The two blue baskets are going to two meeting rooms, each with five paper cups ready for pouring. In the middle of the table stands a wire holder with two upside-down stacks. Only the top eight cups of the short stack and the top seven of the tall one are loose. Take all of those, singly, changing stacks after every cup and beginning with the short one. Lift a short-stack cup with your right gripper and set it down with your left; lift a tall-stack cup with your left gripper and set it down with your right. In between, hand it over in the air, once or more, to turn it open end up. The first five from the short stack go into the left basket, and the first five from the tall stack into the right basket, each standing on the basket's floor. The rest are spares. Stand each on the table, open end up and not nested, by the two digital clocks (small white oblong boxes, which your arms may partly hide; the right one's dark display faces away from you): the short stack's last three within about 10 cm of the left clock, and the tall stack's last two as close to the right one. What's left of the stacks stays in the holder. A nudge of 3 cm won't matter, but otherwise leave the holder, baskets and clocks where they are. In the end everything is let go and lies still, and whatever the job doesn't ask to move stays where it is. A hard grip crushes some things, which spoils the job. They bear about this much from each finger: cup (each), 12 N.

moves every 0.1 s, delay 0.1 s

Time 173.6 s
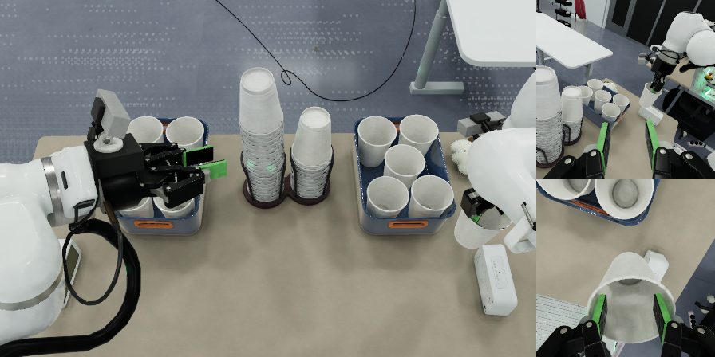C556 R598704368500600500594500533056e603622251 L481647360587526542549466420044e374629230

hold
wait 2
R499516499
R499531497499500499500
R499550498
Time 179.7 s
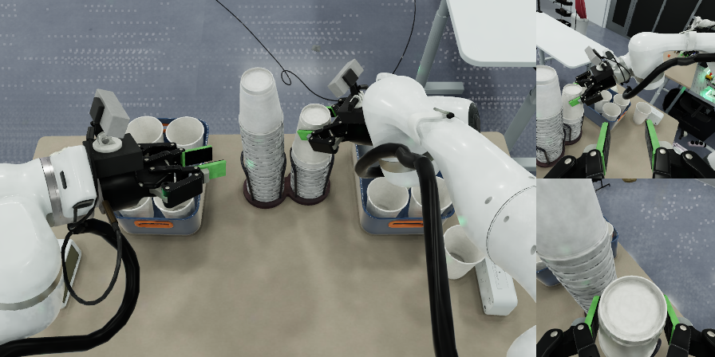C556 R518703423427551546553500585068e589632287 L481647360587526542549466420044e374629230

R501442497
R501447497
R503461487
R505472476
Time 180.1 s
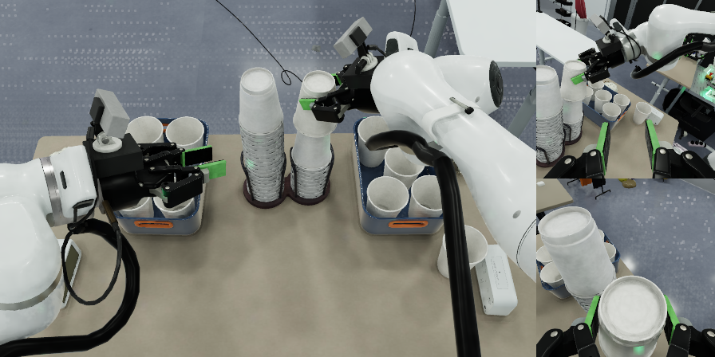C556 R518677422427550546553500585068e593628279 L481647360587526542549466420044e374629230

R508489460489505507500
R508497451479510515500
R503499458475511517500
R497494469476511517500
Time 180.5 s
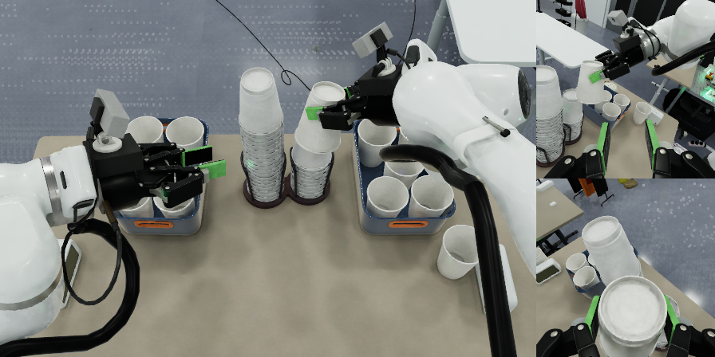C556 R520672408425550543559520579068e597624268 L481647360587526542549466420044e374629230

R491491479476511517500
R490492480476511518500
R489490480476511517500
R489489481476511517500
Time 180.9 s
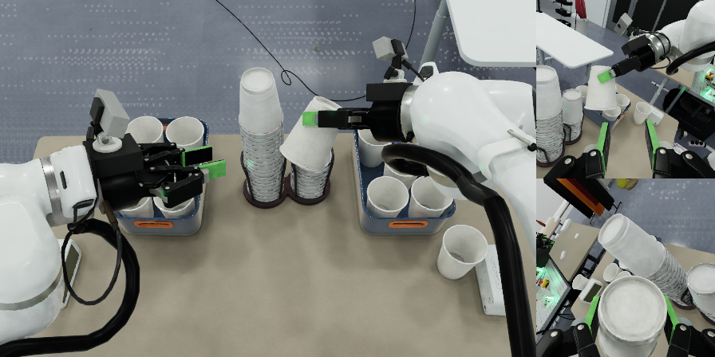C556 R517669396419544539559565549068e600623261 L481647360587526542549466420044e374629230

R489490481476512517500
R489491481476512518500
R490490481476512517500
R489490481476511517500
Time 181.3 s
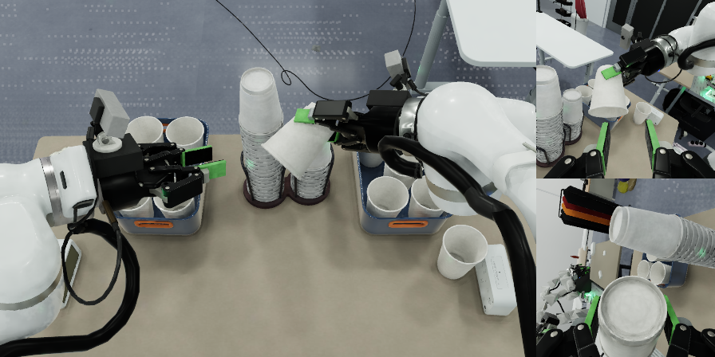C556 R512664389415537538544589510068e602622255 L481647360587526542549466420044e374629230

R489489481476511517500
R490490481476512518500
R490491482476512517500
R490491482477511516500
